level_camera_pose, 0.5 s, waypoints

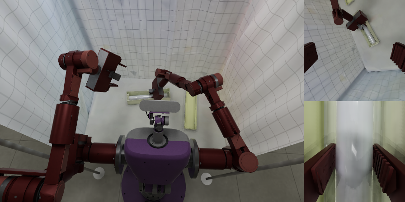R 3 1207 657, -39 92 -4, -9 0 100, 38. L -147 659 469, 35 83 43, -42 55 -72, 90. Camera 1235, 0 89 46, 100 -1 0
R501802414461592496491500600038 L463665367535583543458555428090

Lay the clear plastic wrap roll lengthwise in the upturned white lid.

R503780414461592494486500599000 L463665367535583543458555428088
